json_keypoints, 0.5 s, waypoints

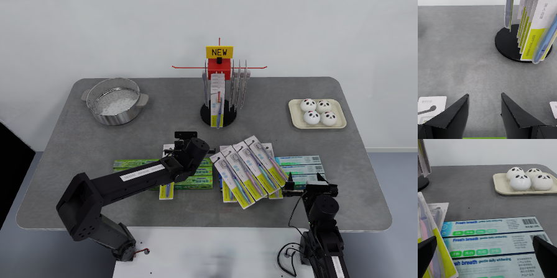R 239 -304 112, 97 -2 -26, -2 -100 -3, 92. L 349 95 149, 84 3 -53, 2 -100 -1, 30. Camera -153 3 918, 56 3 -83, 2 -100 -2
{"right": {"points": [123.0, -302.0, 142.8, 240.3, -247.9, 113.5, 237.7, -359.8, 110.3]}, "left": {"points": [247.4, 91.7, 213.2, 349.4, 69.7, 148.8, 348.3, 119.7, 149.4]}}

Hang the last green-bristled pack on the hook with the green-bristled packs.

{"left": {"points": [243.0, 171.3, 222.1, 289.5, 149.5, 110.9, 286.8, 199.1, 111.1]}}
